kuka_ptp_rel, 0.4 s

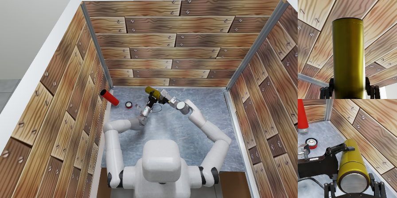R joints 60 38 -59 -94 46 41 4, 605 -55 263, 72 51 -47, 68 -65 33, 66. L joints -84 15 132 -66 132 12 -54, 664 -6 220, 87 -47 15, 15 55 82, 65. Camera -104 47 1302, 56 0 -83, -3 -100 -2

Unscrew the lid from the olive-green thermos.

R: PTP_REL {A1 13.52, A2 4.96, A3 -18.53, A4 -1.38, A5 -28.88, A6 -14.56, A7 13.61}
R: GRIP(41.5)
L: PTP_REL {A1 -0.03, A2 -0.01, A3 -0.01, A4 -0.16, A5 0.02, A6 -0.08, A7 -0.09}
L: GRIP(41.6)
